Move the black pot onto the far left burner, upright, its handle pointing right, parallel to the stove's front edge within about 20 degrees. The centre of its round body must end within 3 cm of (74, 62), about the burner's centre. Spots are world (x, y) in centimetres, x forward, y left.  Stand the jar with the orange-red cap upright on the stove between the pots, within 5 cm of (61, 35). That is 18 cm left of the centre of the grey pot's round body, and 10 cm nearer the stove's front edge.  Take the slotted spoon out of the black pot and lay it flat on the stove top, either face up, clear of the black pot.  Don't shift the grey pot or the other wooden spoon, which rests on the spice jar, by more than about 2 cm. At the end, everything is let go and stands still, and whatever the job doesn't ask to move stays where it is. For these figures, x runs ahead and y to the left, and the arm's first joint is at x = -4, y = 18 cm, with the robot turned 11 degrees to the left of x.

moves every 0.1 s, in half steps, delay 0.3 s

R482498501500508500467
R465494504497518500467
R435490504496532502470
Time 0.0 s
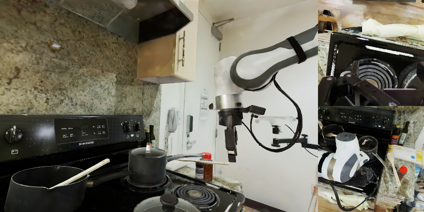C499 R565543389510599494454499411088e648452317

R407484509494542501479
R377480512493552502488
R358480515492560501500
R345482519490566500500
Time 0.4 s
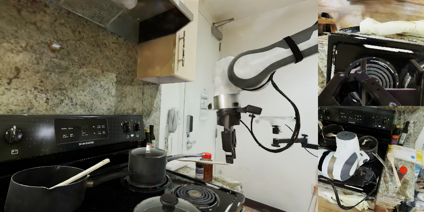C499 R561542388508599492444498417058e645451319

R340482519488570499500
R339484521487572501500
R340484519487572501500
R341484518487572501500
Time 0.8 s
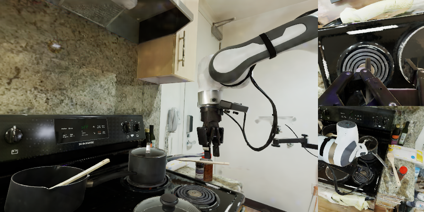C499 R539540390502599487418494443054e631451326

R339484517487572501500
R339486517487572501500
R337490517487572501500
R335492519487572501500
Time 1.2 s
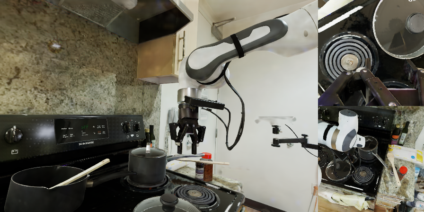C499 R518539392495598482403491476054e617453333

R334494520489572502500
R334498520489572502500
R334500520489574502500
R333500519489574505500
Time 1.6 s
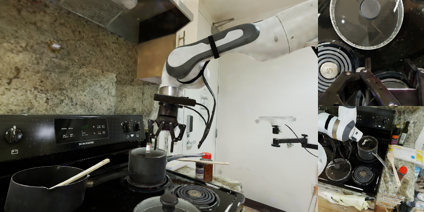C499 R500538393489597480401491507054e606458339

R331502521489574505500
R334504520489570505500
R339504521489570505500
R353506522490562503500
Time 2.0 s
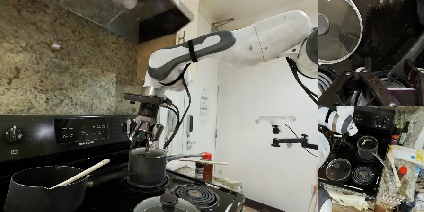C499 R476539395481596482412491547054e591467344

R366506521492556504500
R390504519495544504500
R408500514495536504500
R437496511496524502500
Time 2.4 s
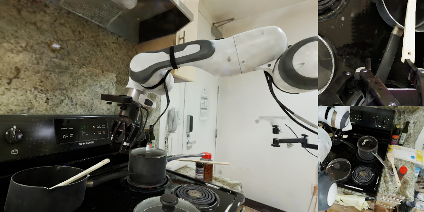C499 R459541396475596485428493569054e581475347

R460492508496514502500
R478490504497508500500
R487488501
R492488497
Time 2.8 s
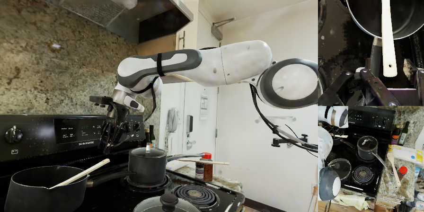C499 R449542398472595488439492579054e575484349

R494490495
R495494496
R496496499
R497500500
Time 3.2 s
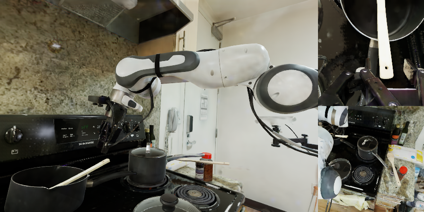C499 R448541398472595488440493580054e573486350

hold
hold
hold
hold
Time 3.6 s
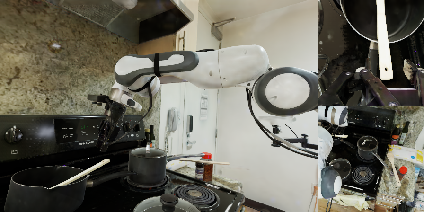C499 R447541398472595487441493580054e572487350

hold
R499516502
R495534504
R486562505502502501500
R480584507
R476588505504504505500
R474584501
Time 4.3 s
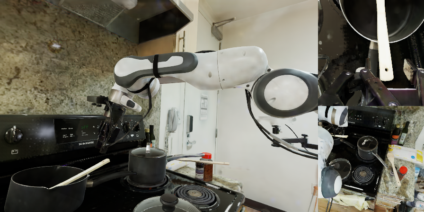C499 R447544398473595487441494580054e571488350

R480566497
R484550495
R491530496
R496516499
